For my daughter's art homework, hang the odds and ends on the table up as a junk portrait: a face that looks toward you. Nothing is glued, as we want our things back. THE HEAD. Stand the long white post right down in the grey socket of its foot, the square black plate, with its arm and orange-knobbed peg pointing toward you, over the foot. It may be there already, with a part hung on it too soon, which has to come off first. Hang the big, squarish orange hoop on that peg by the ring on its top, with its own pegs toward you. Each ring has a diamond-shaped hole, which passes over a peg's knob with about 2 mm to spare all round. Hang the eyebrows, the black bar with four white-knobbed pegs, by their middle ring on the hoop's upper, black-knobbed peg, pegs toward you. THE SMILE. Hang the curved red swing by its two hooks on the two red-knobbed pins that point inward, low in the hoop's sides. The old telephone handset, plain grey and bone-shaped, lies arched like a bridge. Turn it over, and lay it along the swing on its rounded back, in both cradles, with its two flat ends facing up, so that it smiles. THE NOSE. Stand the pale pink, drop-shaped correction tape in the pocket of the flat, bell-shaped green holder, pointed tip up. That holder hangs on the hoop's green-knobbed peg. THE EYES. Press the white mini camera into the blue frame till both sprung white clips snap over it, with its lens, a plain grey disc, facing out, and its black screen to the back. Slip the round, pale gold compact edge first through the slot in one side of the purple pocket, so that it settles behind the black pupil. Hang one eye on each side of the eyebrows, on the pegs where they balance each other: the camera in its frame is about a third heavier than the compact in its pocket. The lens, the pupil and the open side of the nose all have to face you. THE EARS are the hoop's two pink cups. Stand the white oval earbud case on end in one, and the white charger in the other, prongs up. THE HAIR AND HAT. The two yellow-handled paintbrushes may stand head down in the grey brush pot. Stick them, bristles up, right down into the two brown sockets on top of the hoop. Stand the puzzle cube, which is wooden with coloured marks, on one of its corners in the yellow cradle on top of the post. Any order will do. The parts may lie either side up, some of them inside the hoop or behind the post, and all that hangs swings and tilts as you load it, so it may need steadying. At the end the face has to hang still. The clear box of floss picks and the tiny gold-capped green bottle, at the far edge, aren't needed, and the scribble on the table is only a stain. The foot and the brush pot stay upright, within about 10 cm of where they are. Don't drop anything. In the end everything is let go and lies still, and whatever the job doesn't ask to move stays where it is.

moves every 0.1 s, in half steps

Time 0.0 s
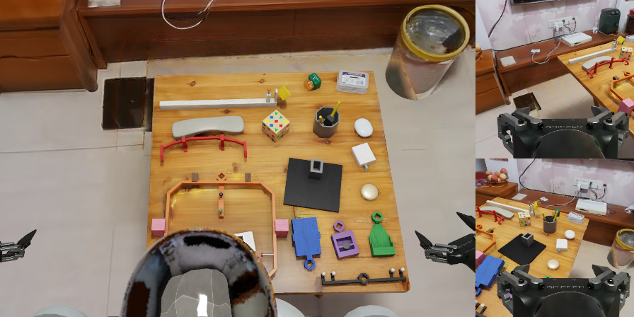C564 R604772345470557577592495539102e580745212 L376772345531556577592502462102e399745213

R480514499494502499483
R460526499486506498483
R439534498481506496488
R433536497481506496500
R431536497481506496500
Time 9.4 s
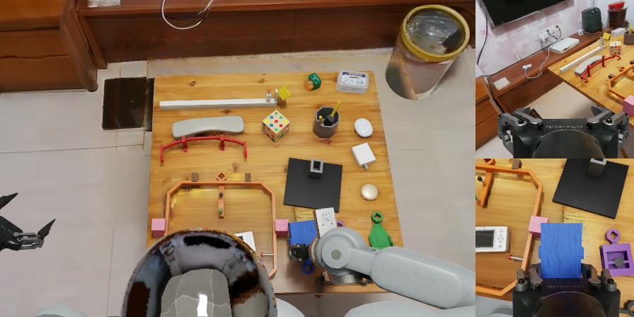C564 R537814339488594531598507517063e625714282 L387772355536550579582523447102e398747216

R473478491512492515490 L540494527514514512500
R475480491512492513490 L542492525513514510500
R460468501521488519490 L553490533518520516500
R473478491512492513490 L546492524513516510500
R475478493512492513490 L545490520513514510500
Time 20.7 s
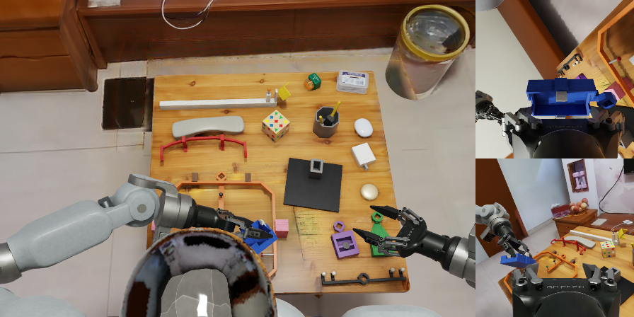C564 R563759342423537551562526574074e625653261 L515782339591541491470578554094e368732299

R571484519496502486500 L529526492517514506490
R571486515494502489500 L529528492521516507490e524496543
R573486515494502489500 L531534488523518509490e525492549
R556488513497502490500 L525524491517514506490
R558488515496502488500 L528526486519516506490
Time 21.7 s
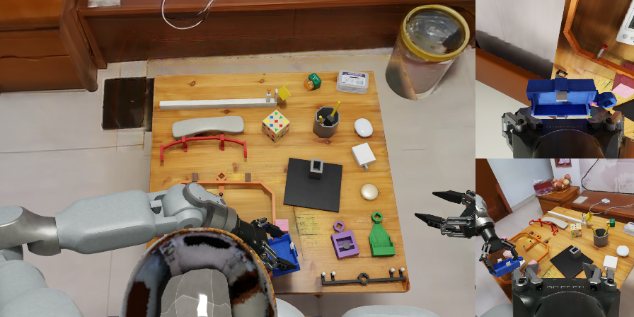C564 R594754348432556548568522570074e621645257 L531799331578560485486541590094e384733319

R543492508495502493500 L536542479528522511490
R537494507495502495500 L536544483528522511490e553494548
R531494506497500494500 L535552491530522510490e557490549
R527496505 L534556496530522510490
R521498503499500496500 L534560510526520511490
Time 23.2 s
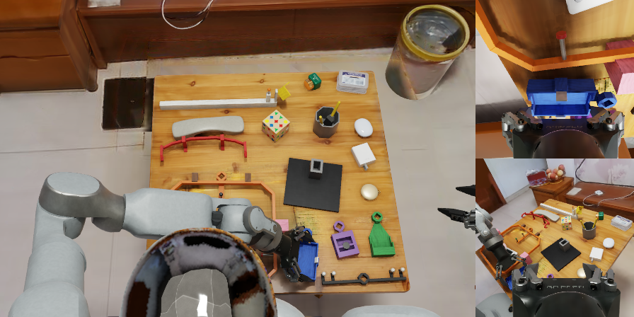C564 R605752349436561547570521568074e620644258 L546825333563577489515501599094e412732336

L502512498
L501514496
L502514498
L502514498
L502508498
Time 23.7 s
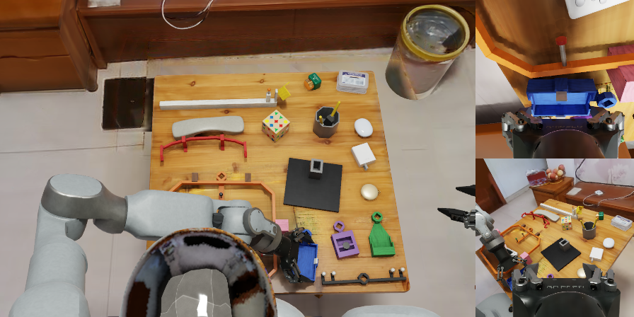C564 R605752349436561547570521568074e620644258 L546828333563577489515501599094e413733336

L502504498
hold
hold
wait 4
L500500500500500500514
L500500500500500500508
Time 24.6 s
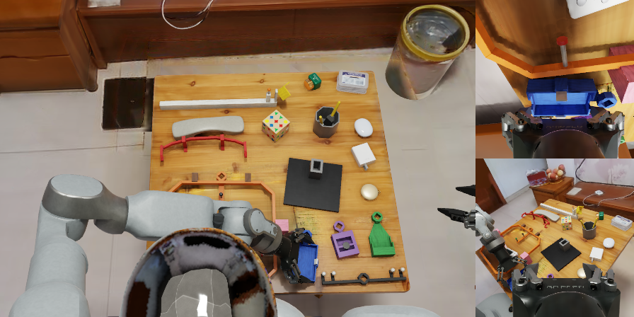C564 R605752349436561547570521568074e620644258 L546828333563577489515501599096e413733336

L500500500500500500506
hold
hold
hold
L486484502
L472468504
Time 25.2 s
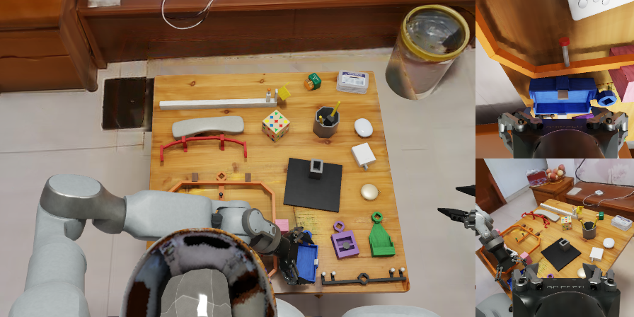C564 R605752349436561547570521568074e620644258 L544827333563577489515501599100e411732335

L450454504502494502500
L441444498506488503500
L439446496503488506500
L443450499499490506500
L442456516499488508500
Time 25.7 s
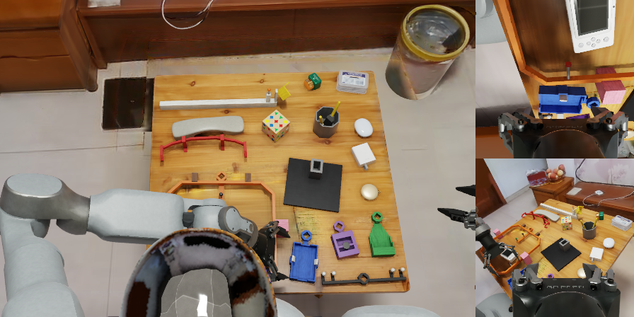C564 R605752349436561547570521568074e620644258 L528816334559581496505501600100e396726333

L465472509499494506500e477458511
L465476513499494508500e486450518
L444480519498492512500
L433478525496490515500
L460486517497494508500e487454512
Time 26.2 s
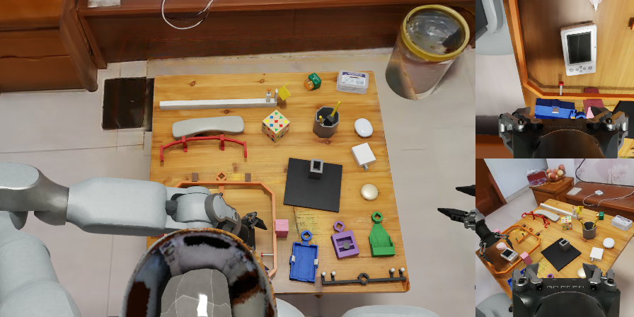C564 R605752349436561547570521568074e620644258 L515811338551586498498504600100e389716334

L461490513501492508500e492452513
L437502512502488516500
L431502511502488516500
L457498508501492510500e489464506
L467502508499494508500e500456514
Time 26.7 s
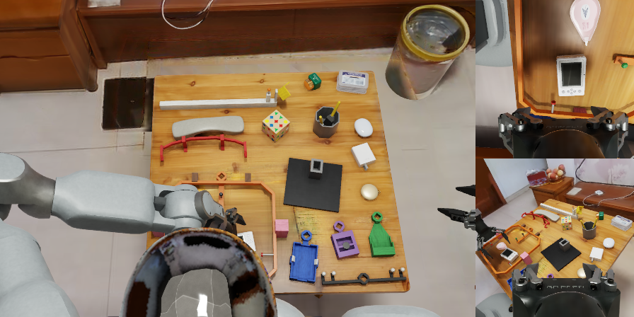C564 R605752349436561547570521568074e620644258 L503812341542591502488503599100e386707335

L465506513501496508500
L467508512501496508500
L471506510501494508500e506466511
L477504509501496506500e513456519
L483502508501498504500
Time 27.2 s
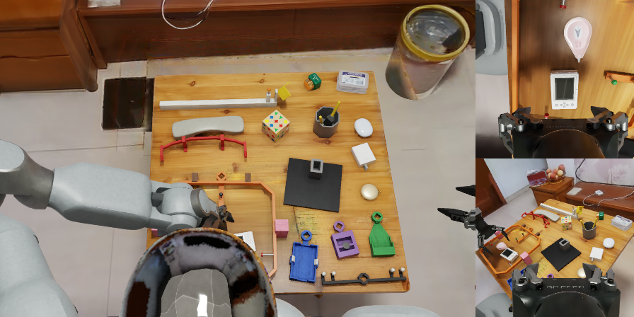C564 R605752349436561547570521568074e620644258 L496813343537593504485502599100e387699338

L485502506
L487502506501498504500e514466514
L487502506e523456519
L489500509503500504500
L485504508
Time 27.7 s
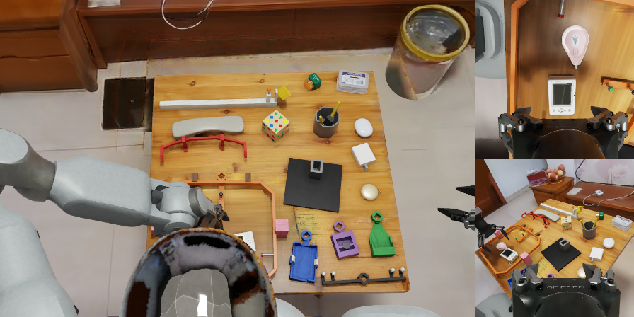C564 R605752349436561547570521568074e620644258 L493814344534594504483501599100e389693340

L491502505500498502500e518470514
L494500503e518470514
L497498504
hold
hold
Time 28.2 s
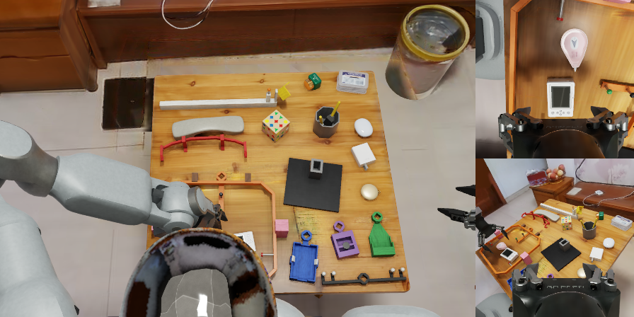C564 R605752349436561547570521568074e620644258 L492814344534594505483501598100e392690342

hold
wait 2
L504516503500500500476
L511534505500500500476
L510542503500500502483e539510519
L508536503500500502495e539504519
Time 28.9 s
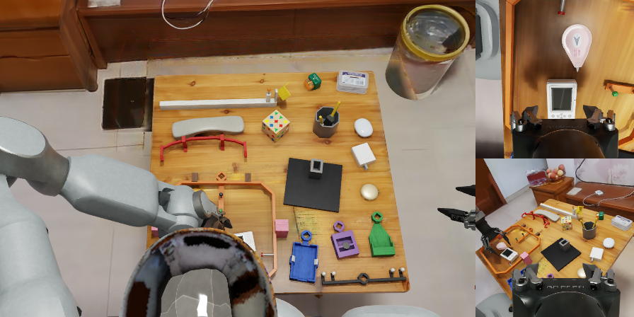C564 R605752349436561547570521568074e620644258 L494819344534594505482501598077e396692344

L507528507
L503518506
L502516500
L504516501e519498508
L504516501e521496509
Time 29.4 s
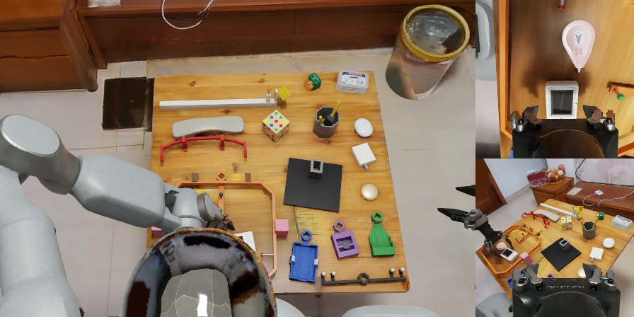C564 R605752349436561547570521568074e620644258 L496824345533594505483501598076e400693346

L503512504
L503512504
L504512501
L504514501
L502510502
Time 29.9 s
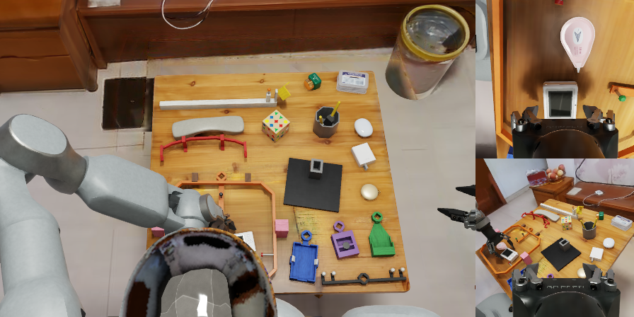C564 R605752349436561547570521568074e620644258 L497827346533594505483501598076e403694347

L500506500
Le508496503
Le508496503
hold
hold
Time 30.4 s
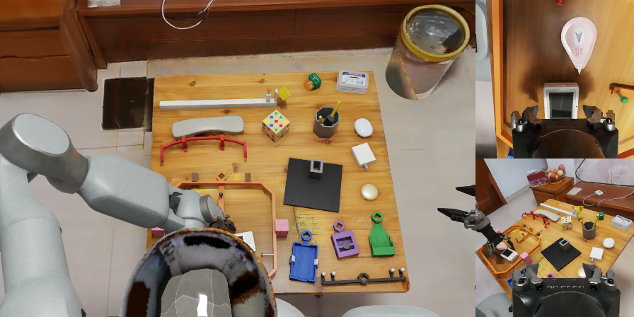C564 R605752349436561547570521568074e620644258 L497828345533594505483501598076e404694347

hold
L502500500500500500460
L502500500500500500460
L500500500500500500460
L500500502500500500460
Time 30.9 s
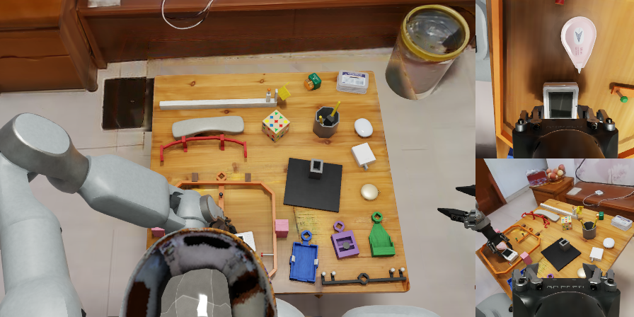C564 R605752349436561547570521568074e621644258 L497828345533594505483501598055e404694347

L500500500500500500460
L500498500500500500460
R480508499504498501525 L500478500
R459516495507494505525 L500458500
R436524490509490511517 L504454501497498494490
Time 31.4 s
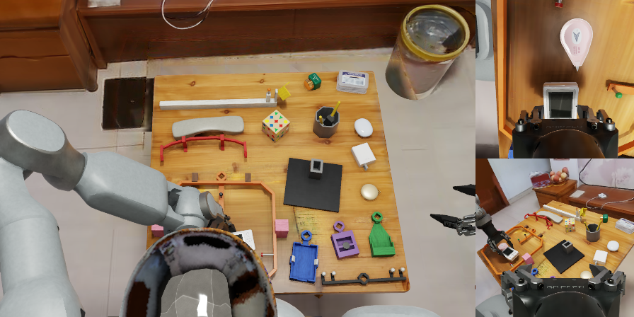C564 R600754349433558547567520571097e621646258 L497823345533594504483502598055e402691347

R430526491511488511505 L508458499493496491490
R436524490509490511500 L504468497491494491490
R436520492509490511500 L510474499488492487490
R434524490509490511500 L508482497486490484490
R430524489510490513500 L506484501486490484490
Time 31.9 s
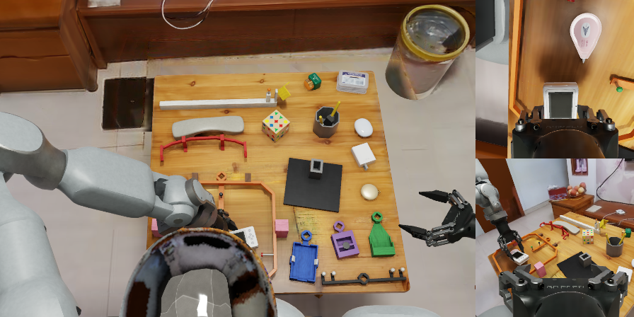C564 R585759347425548545559518578099e625654259 L498816344542591498478513597055e395688344

R430526489512488513500 L506486499486490484490
R430526489511488511500 L508484499484488484490
R432526489509490511500 L506486499484488484490
R432524489510490513500 L508486501486488484490
R430526489512488513500 L506486501484488484490
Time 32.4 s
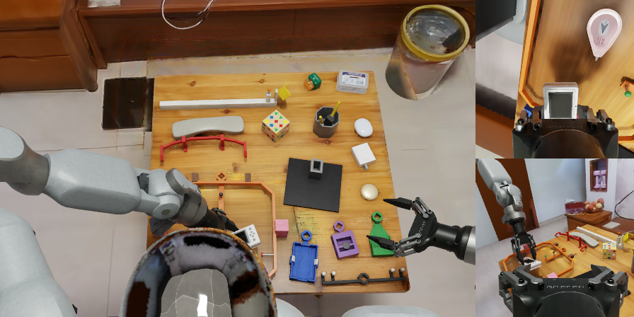C564 R567767344416535541548515587099e629668261 L500812343557582489471532590055e387691340

R432524489511488511500 L506486499484490484490
R432522491509490511500 L504486503484488484490
R431522493512490513500 L506484501484488482490
R436520492509490511500 L506486501486490484490
R441522494509490511500 L506486499484488482490
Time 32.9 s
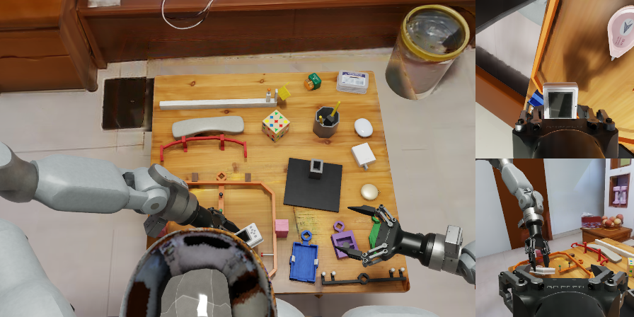C564 R551773341410525535538511592099e631682263 L501809342568571484470548582055e383694336

R439522494511490511500 L508480499481486480490
R455516498507494509500 L502488502486490486490
R457516498507494509500 L506486501484488484490
R449522495511492509500 L508480501479484479490
R441520496511492509500 L506480499477484477490
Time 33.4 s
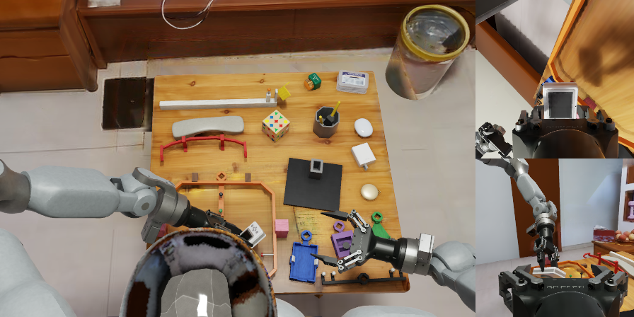C564 R536779339405514528529505595099e630699265 L504803341583553481471568567055e378700331

R449518497509492509500 L506480501477484477490
R455514498509492509500 L506480501477484477490
R459514497507494507500 L506480499477484477490e484542474
R467512498507496505500 L506480499477484475490e486544474
R472510500505496505500e484550486 L506480499477484475490
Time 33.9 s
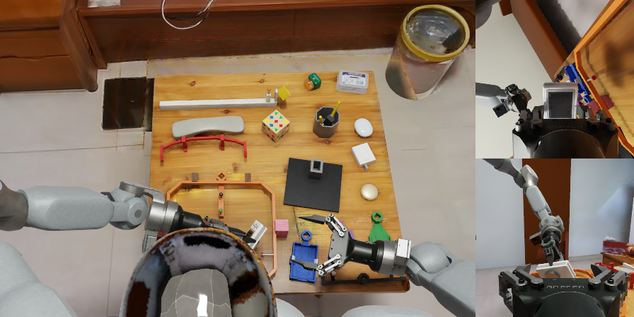C564 R526783337403506523523500597099e627712266 L506797340595529485481587546055e375709326

R476508501504496503500e484548482 L506482501477484477490
R478508501504498503500 L506478501477484477490
R484506500503498504500 L506478499477484477490
R486506498503498504500 L506480499477484477490
R490504499e488528485 L506480497477484477490
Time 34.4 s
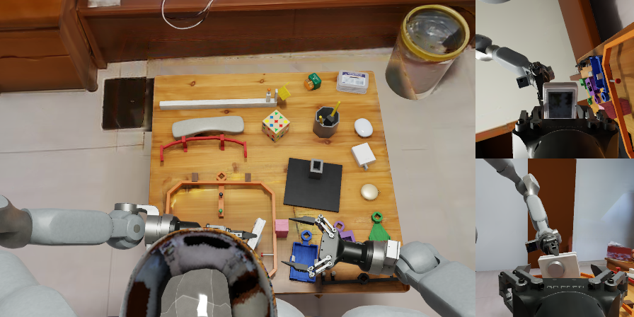C564 R521785337402503520520498598099e624720264 L508792340600505496496597524055e375718321

R492502501e487528479 L508478497477484475490
R496500503502500502500 L508480497477486477490
L506486497482488482490
R498500500 L506486499486492486490e501528478
Re490516483 L504490499493496491490
